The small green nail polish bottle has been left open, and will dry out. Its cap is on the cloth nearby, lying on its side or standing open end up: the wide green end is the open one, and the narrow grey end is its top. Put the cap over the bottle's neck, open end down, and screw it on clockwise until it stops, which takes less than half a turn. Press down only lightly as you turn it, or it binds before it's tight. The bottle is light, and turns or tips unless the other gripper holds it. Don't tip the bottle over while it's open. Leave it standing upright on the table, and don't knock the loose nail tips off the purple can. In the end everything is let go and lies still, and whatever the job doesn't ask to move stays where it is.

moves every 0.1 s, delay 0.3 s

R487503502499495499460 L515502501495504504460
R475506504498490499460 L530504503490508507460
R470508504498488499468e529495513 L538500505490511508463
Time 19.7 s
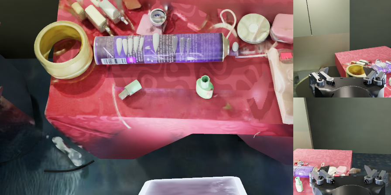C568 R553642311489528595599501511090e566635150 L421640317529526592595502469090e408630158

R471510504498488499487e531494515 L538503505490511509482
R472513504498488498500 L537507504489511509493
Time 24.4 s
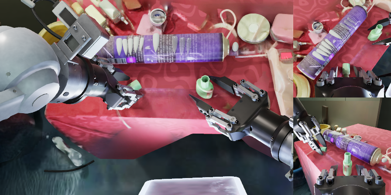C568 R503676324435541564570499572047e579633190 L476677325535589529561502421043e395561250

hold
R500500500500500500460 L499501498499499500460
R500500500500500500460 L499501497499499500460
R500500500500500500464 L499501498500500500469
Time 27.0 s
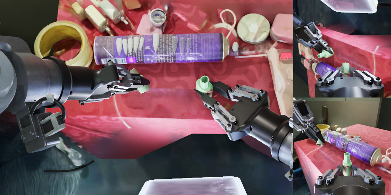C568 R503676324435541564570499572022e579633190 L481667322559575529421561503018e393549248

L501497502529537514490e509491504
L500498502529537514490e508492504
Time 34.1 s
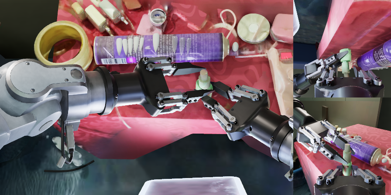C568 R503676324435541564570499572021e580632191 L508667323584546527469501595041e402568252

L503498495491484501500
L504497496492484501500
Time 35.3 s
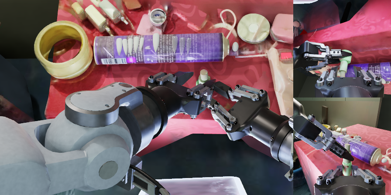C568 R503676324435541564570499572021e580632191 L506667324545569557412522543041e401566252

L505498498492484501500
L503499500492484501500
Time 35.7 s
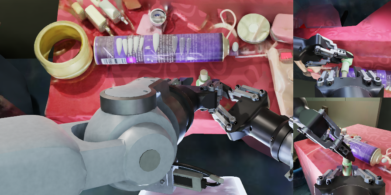C568 R503676324435541564570499572021e580632191 L506667323529578556404523517041e407568255

L503499501492483502500
L501499501492483502500
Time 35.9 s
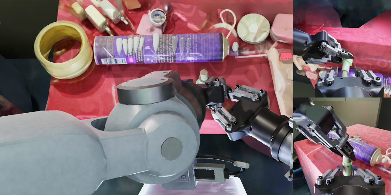C568 R503676324435541564570499572021e580632191 L506667323521581554403523504041e411569256

L502499501492483502500e523510504
L501499502492483502500e524510503
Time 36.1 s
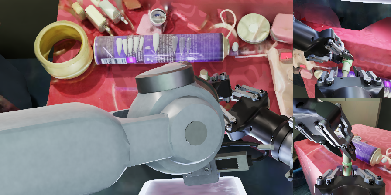C568 R503676324435541564570499572021e580632191 L506667322513585551403521490041e416570258

L502500500492483501500
L500500501492483502500
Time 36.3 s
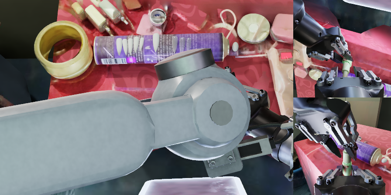C568 R503676324435541564570499572022e580632191 L505667322505588547404518477041e421572259

L500500501492483502500
L501500502492483502500
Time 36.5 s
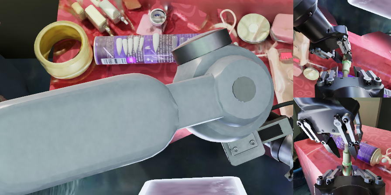C568 R503676324435541564570499572022e580632191 L505667322498591542408515464041e426573260

L500500502492483502500
L500500502492482502500e532491503
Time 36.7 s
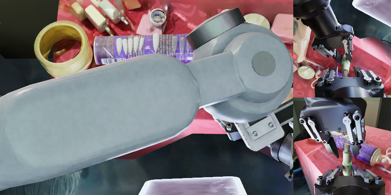C568 R503676324435541564570499572022e580632191 L505667321492593536413511453041e431574261

L500500502495489501500e520491503
L497498506500497501500
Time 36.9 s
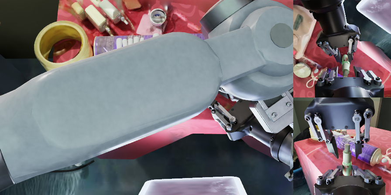C568 R503676324435541564570499572022e580632191 L505667321487595529419506442041e437574261

L497501501
hold
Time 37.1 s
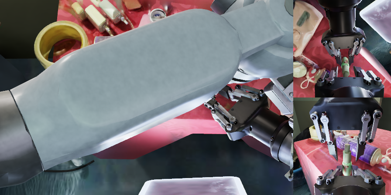C568 R503676324435541564570499572022e580632191 L506667321484596521426502433041e442573262

hold
hold
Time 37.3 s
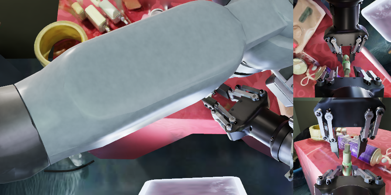C568 R503676324435541564570499572022e580632191 L506667321483596521427502432041e443572262

hold
hold
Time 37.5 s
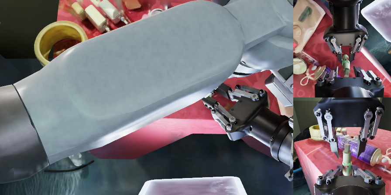C568 R503676324435541564570499572022e580632191 L505667321483596521427502432041e443572262

L499500501500500500460
L498500501500500500460
L498501501500500500470
L498501501500500501479e502495501
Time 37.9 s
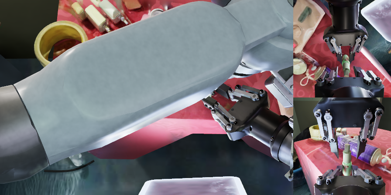C568 R503676324435541564570499572022e580632191 L505667321483596521427502432035e443572262

L498501501500500501479e502495501
L498500501500500501479
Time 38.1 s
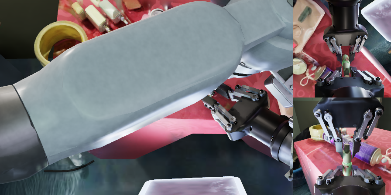C568 R503676324435541564570499572022e580632191 L505667321483596521427502432021e443572262

L499500501500508500490
L499500501500516500490
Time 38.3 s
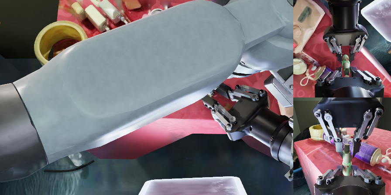C568 R503676324435541564570499572022e580632191 L505667321483596521427502432021e443571262

L499500501500519500490
L499500501500519500490
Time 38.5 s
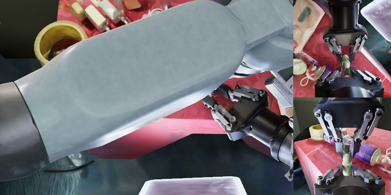C568 R503676324435541564570499572022e580632191 L505667321483596522425501434021e443571262

L499499501500519500490
L499499501500519500490e487487502
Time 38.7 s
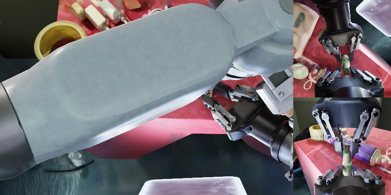C568 R503676324435541564570499572022e580632191 L505667322486596523417501444021e440570262

L499499501501519500490e487487501
L499498501501519501490
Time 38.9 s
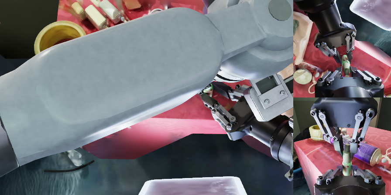C568 R503676324435541564570499572022e580632191 L506667322490596525410502456021e437569263

L499499501500519501490
L499499501500519500490
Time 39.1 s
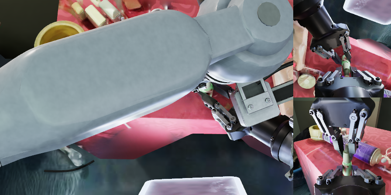C568 R503676324435541564570499572022e580632191 L506667322494596526405502469021e435567263

L499500501500519500490
L499500501501519500490e487500498
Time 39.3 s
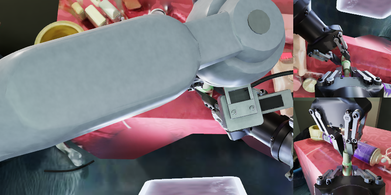C568 R503676324435541564570499572022e580632191 L506667322497596527401501483021e432565263

L499499501501519500490e487500498
L498499500500518500490
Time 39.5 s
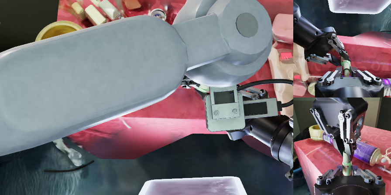C568 R503676324435541564570499572022e580632191 L506667322501596527400501498021e430564263

L498499500500518500490
L499499500500519500490
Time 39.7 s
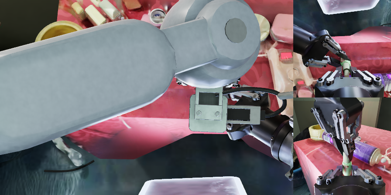C568 R503676324435541564570499572022e580632191 L506667322505596527401501512021e427564262

L499500501500519500490
L500501501500518500490
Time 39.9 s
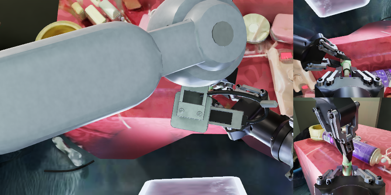C568 R503676324435541564570499572022e580632191 L506667322509596526403502526021e425563262

L500501501500518500490e504480503
L500501502500519500490e507475503
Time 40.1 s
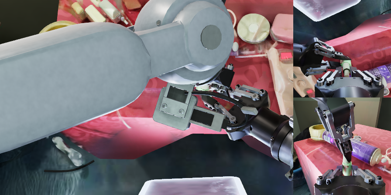C568 R503676324435541564570499572022e580632191 L506667322512596524408502540021e423562262

L498500501500519501490
L498499501500518501490
